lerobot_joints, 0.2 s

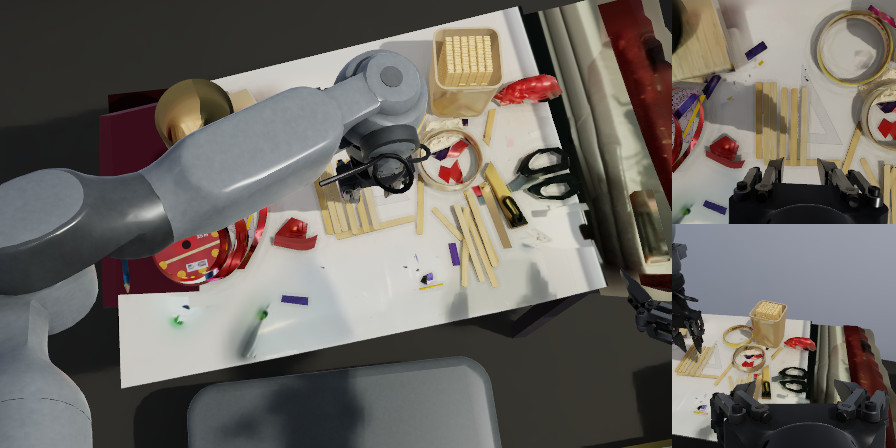R joints 43 -61 -106 137 40 -19 -16, 292 -349 248, 78 18 -60, 24 -97 3, 89. L joints -3 -82 62 -67 -152 20 -77, 453 -62 76, 0 1 -100, 12 -99 -1, 39. Camera 121 22 1121, 28 -3 -96, -11 -99 0
{"right_j1.pos": 42.6, "right_j2.pos": -61.2, "right_j3.pos": -106.1, "right_j4.pos": 136.9, "right_j5.pos": 40.3, "right_j6.pos": -19.0, "right_j7.pos": -16.0, "right_grip.pos": 100, "left_j1.pos": -2.5, "left_j2.pos": -82.4, "left_j3.pos": 61.8, "left_j4.pos": -67.4, "left_j5.pos": -151.6, "left_j6.pos": 20.4, "left_j7.pos": -76.9, "left_grip.pos": 44}

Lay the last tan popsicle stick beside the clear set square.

{"right_j1.pos": 42.6, "right_j2.pos": -61.2, "right_j3.pos": -106.1, "right_j4.pos": 136.9, "right_j5.pos": 40.3, "right_j6.pos": -19.0, "right_j7.pos": -16.0, "right_grip.pos": 100, "left_j1.pos": -2.8, "left_j2.pos": -80.4, "left_j3.pos": 61.3, "left_j4.pos": -73.6, "left_j5.pos": -152.5, "left_j6.pos": 17.3, "left_j7.pos": -79.1, "left_grip.pos": 45}
